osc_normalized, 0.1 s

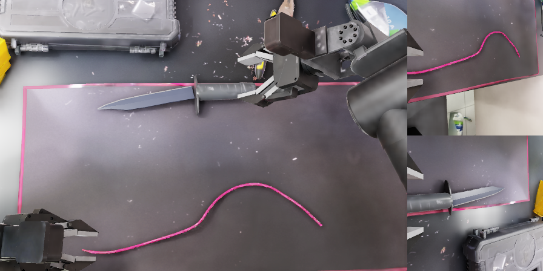R 438 -180 86, 4 63 -78, 100 -5 1, 58. L 172 81 80, -3 -71 -70, -100 6 -1, 30. Camera 145 1 860, 24 -13 -96, -3 -99 13

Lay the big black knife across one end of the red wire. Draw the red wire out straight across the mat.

[0.008, 0.009, -0.022, 0.001, -0.003, 0.040, -0.09, -0.014, -0.016, -0.033, 0.000, 0.005, -0.045, 0.45]
